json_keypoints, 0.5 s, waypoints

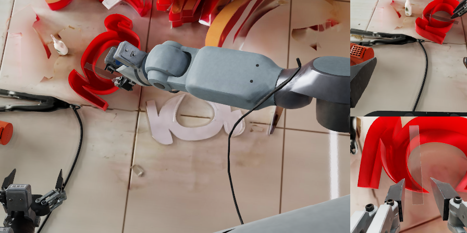R 522 122 76, 33 41 -85, 78 -63 0, 33. L 300 335 230, 78 -22 -58, -27 -96 -1, 101. Camera 126 68 1202, 21 -6 -98, -26 -96 0
{"right": {"points": [482.5, 73.4, 178.8, 501.3, 138.8, 76.4, 542.4, 105.4, 76.3]}, "left": {"points": [206.0, 360.8, 299.5, 283.7, 276.5, 229.1, 316.5, 393.4, 230.2]}}

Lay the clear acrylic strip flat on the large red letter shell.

{"right": {"points": [467.2, 55.5, 241.8, 485.9, 122.5, 140.3, 528.2, 88.2, 140.1]}}
